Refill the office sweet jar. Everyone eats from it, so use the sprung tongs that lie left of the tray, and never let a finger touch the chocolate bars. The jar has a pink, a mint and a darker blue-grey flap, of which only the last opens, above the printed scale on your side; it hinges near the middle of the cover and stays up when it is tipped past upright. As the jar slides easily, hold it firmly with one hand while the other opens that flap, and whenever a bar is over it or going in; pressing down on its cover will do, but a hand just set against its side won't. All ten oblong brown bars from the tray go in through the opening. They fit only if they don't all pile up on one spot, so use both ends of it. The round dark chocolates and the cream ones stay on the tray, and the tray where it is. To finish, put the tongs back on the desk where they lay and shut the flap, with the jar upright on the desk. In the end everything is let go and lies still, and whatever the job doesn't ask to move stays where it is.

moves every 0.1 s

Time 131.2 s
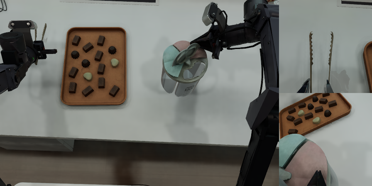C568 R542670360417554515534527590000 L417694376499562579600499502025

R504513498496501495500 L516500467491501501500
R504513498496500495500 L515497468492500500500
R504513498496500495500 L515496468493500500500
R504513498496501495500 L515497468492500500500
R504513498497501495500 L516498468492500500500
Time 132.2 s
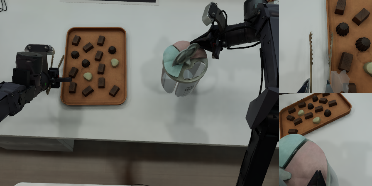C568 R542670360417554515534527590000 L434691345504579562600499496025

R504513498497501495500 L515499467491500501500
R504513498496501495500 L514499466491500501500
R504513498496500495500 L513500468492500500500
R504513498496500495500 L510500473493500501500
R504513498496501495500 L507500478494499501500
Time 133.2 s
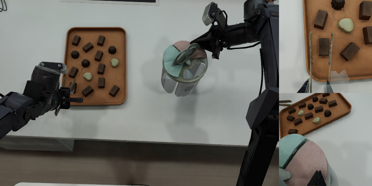C568 R542670360417554515534527590000 L444689327506587549600498492025

R504513498497501495500 L501499491498499501500
R504513498496501494500 L501499491
R504513498496500494500 L501500491498499502500
R504513498496500494500 L501500492498499502500
R504513497496501495500 L499500495
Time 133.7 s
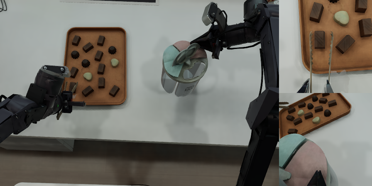C568 R542670360417554515534527590000 L446689324506588546600498491025

R504513497496501495500 L498499498
R504513498496500495500 L498499499
R504513498496500495500 L498499499
R503513497496501495500 L498499499
R503513498496501495500 L498499499
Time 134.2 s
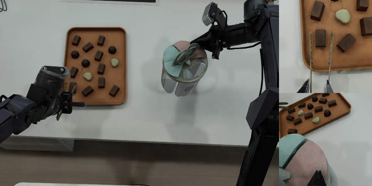C568 R542670360417554515534527590000 L445689323505589546600499492025

R504513498496501495500
R504513497496500495500
R503513498496500495500
R503513497496501495500
R504513497496501495500
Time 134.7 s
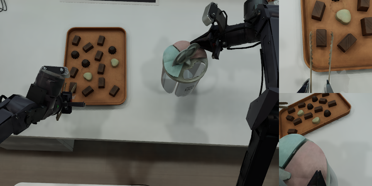C568 R542670360417554515534527590000 L445689323504589546600499493025

R504513498496500495500
R503513498496500495500
R503513497496500495500
R504513498496501495500
R504513498496501495500
R504513498496500495500 L499509501
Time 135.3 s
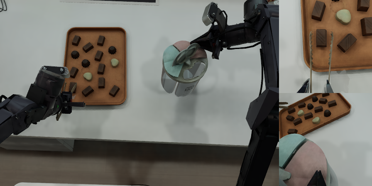C568 R542670360417554515534527590000 L445689323504589546600499493025

R503513497496500495500 L498518501
R503513497496501495500 L498521502
R504513498497501495500 L500519503
R504513498496500495500 L501510503500501499490
R504513497496500495500 L501505502
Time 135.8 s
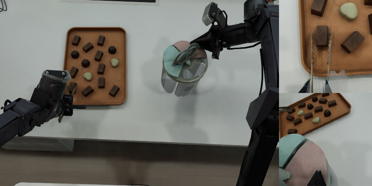C568 R542670360417554515534527590000 L445696324504589546600499493020

R503513497496500495500 L501502501500501499487
R503513498496501495500 L501502500500501499491
R504513497496501495500 L502485499500502499493
R503512497496500495500 L502469498500504499493
R503513498496500495500 L514464495501507499494
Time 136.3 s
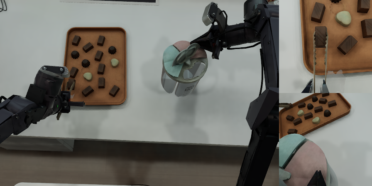C568 R542670360417554515534527590000 L446688324506588548600498491016

R504513497496500495500 L524472491500509500490
R503513497496500495500 L531482489499509500490
R503513497496500495500 L531485491500508500490
R503513497496501495500 L531487492501507500490
R504513497496501495500 L530488493501507500490
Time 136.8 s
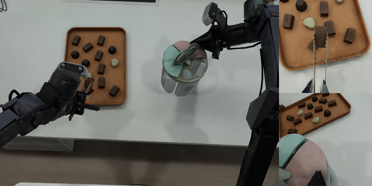C568 R542670360417554515534527590000 L461679320515587547597497475016

R504513498496500495500 L531487494501507500490
R503513497496500495500 L531487494501507500490
R503513497496500495500 L531486493502507500490
R503513497496500495500 L531487494502507500490
R504513497496501495500 L531487495501507500490
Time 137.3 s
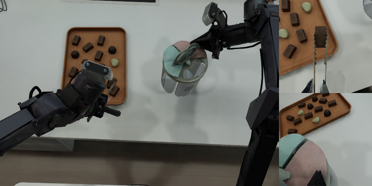C568 R542670360417554515534527590000 L477672316522586547593497462016

R503513497496501495500 L531487495501507500490
R503513498496500495500 L531486494502507500490
R504513498496500495500 L532486494502507500490
R503513497496500495500 L532486495502507500490
R503512497496500495500 L531487495501507500490
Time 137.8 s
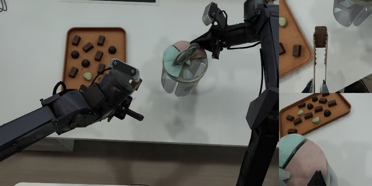C568 R542670360417554515534527590000 L494665314529584546587496451016

R504513497496501495500 L531487495501508500490
R503513497496501495500 L532487495502508500490
R503513497496500495500 L533488497502508501490
R504513497496500495500 L533490500502508501490
R503513497496500495500 L532493506502508501490
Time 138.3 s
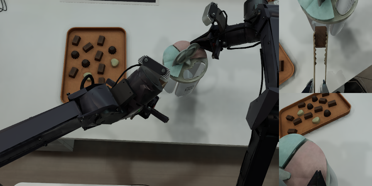C568 R542670360417554515534527590000 L510658313535583544580497440016

R503513497496500495500 L532495509501507500490
R503513497496500495500 L532498513501507500490
R503513497496500495500 L532501515501507500490
R503513497496501495500 L528503516501506500490
R503512497496500495500 L522504515500505500490
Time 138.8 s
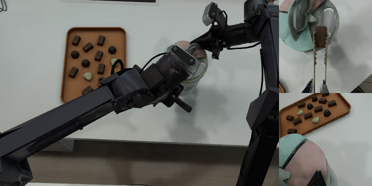C568 R542670360417554515534527590000 L525658320539582542575499433016

R503513497496500495500 L517503513500504500490
R503513497496500495500 L509502507
R503513497496501495500 L508501505
R503512497496501495500 L509500506500503500490
R503513497496500495500 L509502506
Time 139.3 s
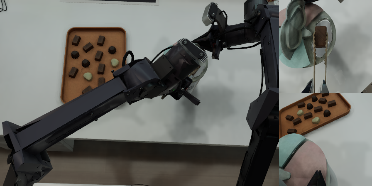C568 R542670360417554516534526590000 L530659324541581542573499431016

R503513497496500495500 L507503505
R503512497495500495500 L507501504
R503513497495500495500 L506501504500502500490
R503513497496501496500 L506501504
R503513497496501496500 L506501504
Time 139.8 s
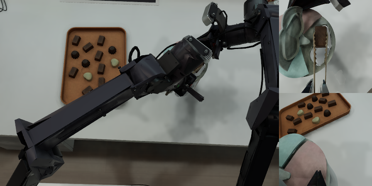C568 R542670360417554515534527590000 L533660327541581541572499430016

R503513497496500495500 L504501502
R503513497496500495500
R503513497496500495500
R503513497496500495500
R503512497496501495500
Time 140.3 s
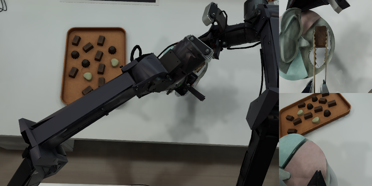C568 R542670360417554515534526590000 L533660327541582541571499430016

R503512497496501495500
R503513497495500495500
R503513497495500495500
R503512497496500495500
R503512497496500495500
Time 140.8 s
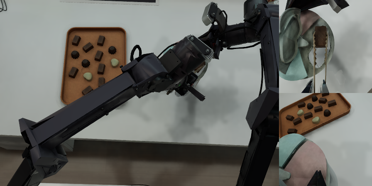C568 R542670360417554515534527590000 L534660327541582541571499430016

R503513497496501495500
R503513497496501496500
R503513497496500496500
R503512497496500495500
R503512497496500495500
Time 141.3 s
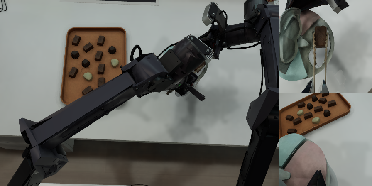C568 R542670360417554515534526590000 L534660327541582540571499430016

R503513497496500495500 L501503501501500499490
R503513497496500496500 L502505501501499498490
R503513497496501496500 L502504501
R503512497496500496500 L501500501
R503513497495500495500 L500497501502499498514
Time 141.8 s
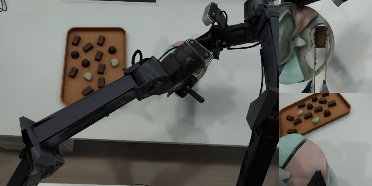C568 R542670360417554516534526590000 L534664327541581541571499430016

R503513497495500495500 L500496500501499499506
R503513497496501495500 L500495500
R503513497496501495500 L499496500501499499495
R503513497496500495500 L489491493
R503513497496500495500 L481483486
